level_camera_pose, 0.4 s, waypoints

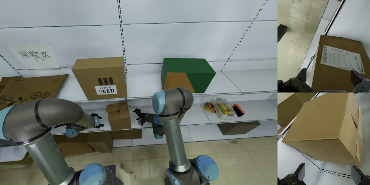R -39 930 578, -64 58 51, -37 -81 45, 88. L -346 934 509, 61 75 24, -44 7 90, 87. Camera 1123, 0 72 69, 100 1 0
R490733395436558551463419545088 L413733377561575524456507590087

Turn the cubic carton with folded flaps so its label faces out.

R489743401439556557474419553088 L412743383564576515466510593087
